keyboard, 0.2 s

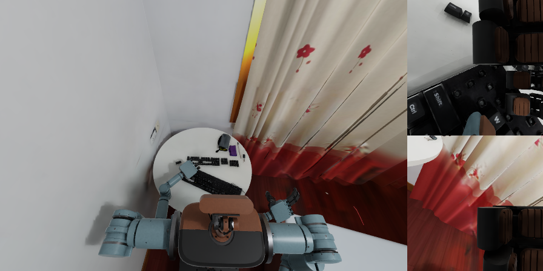R 488 1034 367, 1 62 78, -100 2 -1, 144, tips -79 -43 124, -125 -203 92, -100 -217 87, -14 -82 62, 6 -92 53. L -70 1149 577, -24 95 20, 44 -8 90, 29, tips -72 80 103, -72 116 109, -51 129 109, -12 82 61, 8 92 54. Camera 1176, 1 77 64, 100 -1 0

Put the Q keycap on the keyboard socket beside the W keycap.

R> x1 L> a1 r11 w1 z3
